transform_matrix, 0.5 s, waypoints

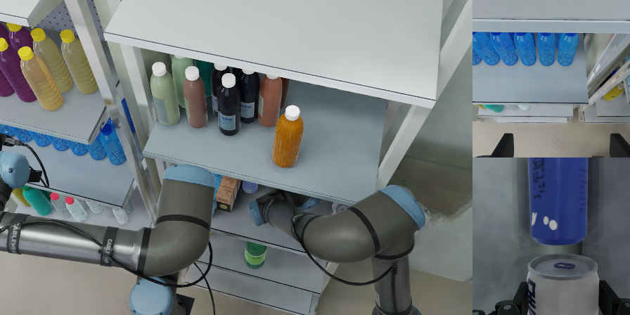R 645 10 70, 59 -1 -81, -81 0 -59, 65. L 190 670 410, 49 -1 -87, 1 -100 1, 88. Camera -245 -25 1505, 49 13 -86, 26 -96 0
right matrix: -0.004 -0.811 0.585 0.645 -1.000 0.001 -0.006 0.010 0.004 -0.585 -0.811 0.070; gripper: 0.065
left matrix: 0.870 0.008 0.493 0.190 0.014 -1.000 -0.008 0.670 0.493 0.014 -0.870 0.410; gripper: 0.088

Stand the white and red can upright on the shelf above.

right matrix: 0.156 -0.692 0.705 0.503 -0.975 -0.223 -0.003 -0.037 0.159 -0.687 -0.709 0.119; gripper: 0.025
left matrix: 0.870 0.008 0.493 0.191 0.014 -1.000 -0.007 0.670 0.493 0.013 -0.870 0.411
